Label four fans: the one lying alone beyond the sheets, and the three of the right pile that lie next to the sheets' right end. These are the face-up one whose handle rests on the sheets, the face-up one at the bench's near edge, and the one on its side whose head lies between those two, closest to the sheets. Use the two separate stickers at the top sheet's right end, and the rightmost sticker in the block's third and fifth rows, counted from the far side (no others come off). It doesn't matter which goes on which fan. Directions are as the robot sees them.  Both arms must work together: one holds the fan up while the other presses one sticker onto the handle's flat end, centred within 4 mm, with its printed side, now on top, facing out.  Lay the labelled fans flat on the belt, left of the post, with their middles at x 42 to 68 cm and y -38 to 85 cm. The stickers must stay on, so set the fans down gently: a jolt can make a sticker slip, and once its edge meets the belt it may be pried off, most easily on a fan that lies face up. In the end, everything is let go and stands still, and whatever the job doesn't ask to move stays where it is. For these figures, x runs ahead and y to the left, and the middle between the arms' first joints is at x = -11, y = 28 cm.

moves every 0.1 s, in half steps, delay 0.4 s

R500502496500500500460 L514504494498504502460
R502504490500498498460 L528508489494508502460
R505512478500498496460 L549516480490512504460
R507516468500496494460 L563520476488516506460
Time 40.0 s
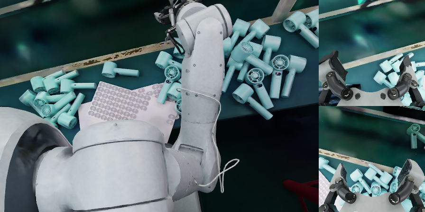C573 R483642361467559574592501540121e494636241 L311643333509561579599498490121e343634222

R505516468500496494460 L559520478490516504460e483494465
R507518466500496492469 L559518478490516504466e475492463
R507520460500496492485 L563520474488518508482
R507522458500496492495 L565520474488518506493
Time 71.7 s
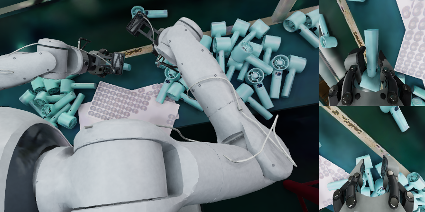C573 R466671345463581546568490573038e524617244 L424678331541587529478541411025e331598281

R510506430482518505500 L496492508506504494490
R510508432482518505500 L496492506506504494490
R509510424480520505500 L498492508506506494490
R510510438484518503500e486498448 L498494508504504494490
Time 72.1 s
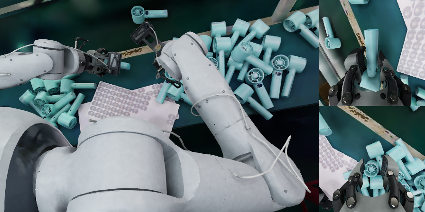C573 R469671333464584542576500565038e526615235 L424677332545584530477543413025e328598280

R508512436482518503500e482500449 L496494510504502494490
R510514430480524503500 L494492512506502492490
R504510446484518503500 L496496508504502494490
R504514446484518501500 L496496508504504494490
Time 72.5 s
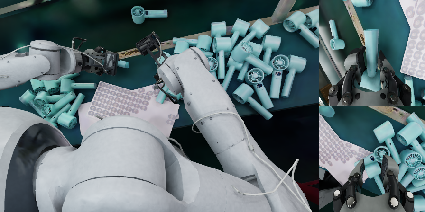C573 R471673319467587536584510554038e526612225 L424675333550581531476547415025e326598280

R508518438480526501500 L498494510506504492490
R506524428476530499500 L494494514508502492490
R506524432476530497500 L496496512506502490490
R502524440478528497500e497492484 L498496510506504490490
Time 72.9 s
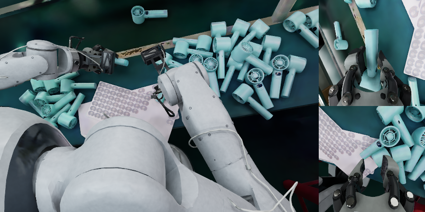C573 R473675308470591530590516540038e523612216 L424674334554577532477551417025e324597279

R500528446478528497500e504492494 L496498510506502490490
R498530452478528493500 L496496510506502490490
R499532458480528491500 L496498510506502490490
R495530470484530493500 L498496512506500490490
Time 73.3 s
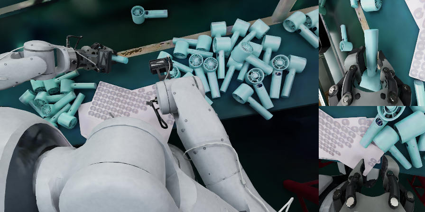C573 R475680294478595520597520514038e520612210 L424673337561571534479557420025e322597278

R497528474484530493500e503512520 L498498510504500490490
R496518486490518494500e511504524 L498498506502500492490
R500518494492514492500 L496498508504500494490
R502520496492520490500 L500494510506500492490
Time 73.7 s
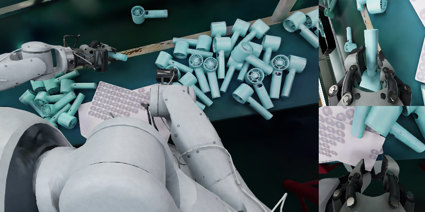C573 R475685286486598511599515494038e519612210 L424672339566566536482561423025e321598277

R500516498492518492500 L500496508504500494490
R498514498494512496500 L498498508502498494490
R498514500496512496500 L500494510504498492490e498514488
R500514498494512496500 L500494508504498492490e498514488
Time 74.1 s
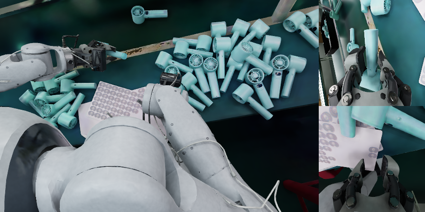C573 R475689283492600505597509477038e519614214 L424671340570561537485564424025e321599276

R498512500496506498500 L500496508504498490490
R500512502 L500494510506498490490
R500510500 L498498508504498494490
R500506500e484510491 L498498506502498494490
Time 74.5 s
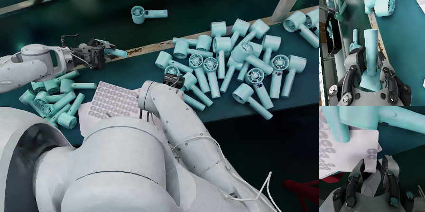C573 R475692282496600501594504467038e518617216 L424671341573557539488566426025e320600275

Re486508492 L500496504
hold
hold
hold
